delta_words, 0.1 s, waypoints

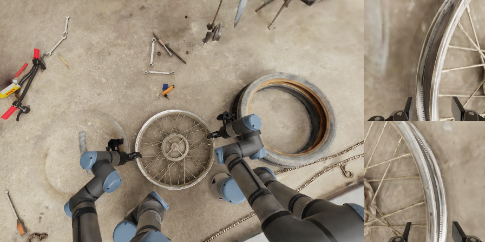R 181 988 201, -43 90 -3, 87 43 24, 54. L -262 992 79, 40 91 11, 88 -42 24, 54. Camera 1051, 0 96 29, 100 0 0

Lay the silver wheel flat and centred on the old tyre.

R left 2 down 5 tipaway 0 close 1 L right 2 down 3 tipaway 0 open 1
